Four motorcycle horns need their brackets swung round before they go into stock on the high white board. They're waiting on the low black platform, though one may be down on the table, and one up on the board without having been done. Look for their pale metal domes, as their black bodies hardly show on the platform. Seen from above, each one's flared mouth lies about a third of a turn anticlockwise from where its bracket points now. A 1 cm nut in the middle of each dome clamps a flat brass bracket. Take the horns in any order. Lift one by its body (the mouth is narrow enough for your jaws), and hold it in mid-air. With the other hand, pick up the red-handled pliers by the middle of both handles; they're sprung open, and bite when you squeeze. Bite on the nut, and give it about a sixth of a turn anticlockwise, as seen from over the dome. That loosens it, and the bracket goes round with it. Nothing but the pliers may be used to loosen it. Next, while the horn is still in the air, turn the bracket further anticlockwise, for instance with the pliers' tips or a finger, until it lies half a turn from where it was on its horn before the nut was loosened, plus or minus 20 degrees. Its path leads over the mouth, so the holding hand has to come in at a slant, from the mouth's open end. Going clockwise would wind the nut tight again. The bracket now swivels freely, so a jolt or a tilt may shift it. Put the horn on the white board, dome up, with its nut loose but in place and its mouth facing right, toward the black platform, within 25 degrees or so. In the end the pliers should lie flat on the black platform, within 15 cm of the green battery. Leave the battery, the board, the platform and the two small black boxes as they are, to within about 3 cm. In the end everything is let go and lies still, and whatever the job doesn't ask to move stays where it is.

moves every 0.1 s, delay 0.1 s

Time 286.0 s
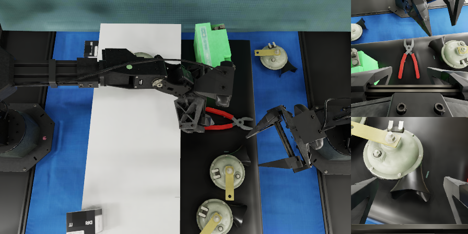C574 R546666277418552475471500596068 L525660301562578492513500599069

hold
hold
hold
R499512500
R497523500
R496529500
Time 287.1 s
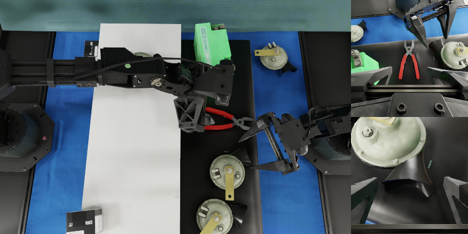C574 R543680277418552475469497595068 L525660301562578492513500599069

R487509494497502500500
R490503496
R492497497
R493495499499500503460
R494495498500500503460
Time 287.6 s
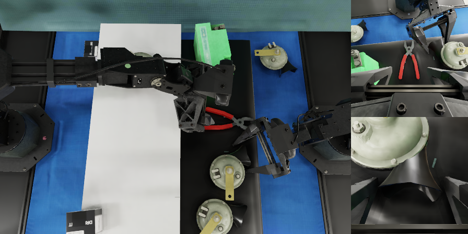C574 R541684276419553476471500596054 L525660301562578492514500599069

R495495498500500503460
R495495499500500502460
R496494499499500502460
R496494499499499502460
R495478499
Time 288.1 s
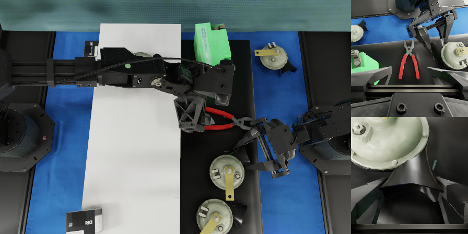C574 R541684275419553475471500596048 L525660301562578492514500599069

R494462500
R489447501501501504490
R490458503503501505490
R489462502503500505490
R490467501502500503490
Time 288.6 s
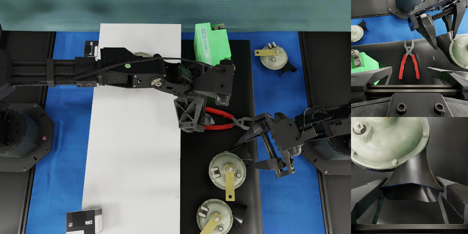C574 R539671275419553475472502596048 L525660301562578492514500599069

R489463500502499504490
R489463501503499505490
R488458501503500505490
R489461502503500505490
R489459499504500505490
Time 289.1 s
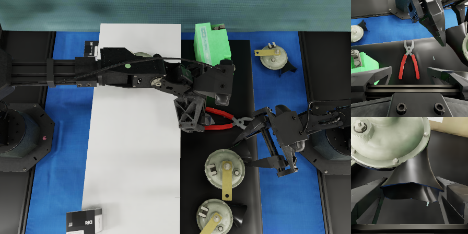C574 R535659275419553476473503596048 L525660301562578492514500599069

R489461498503502505490
R487455496503503505490
R489460497504502506490
R492468494504503505490
R493472492503505506490
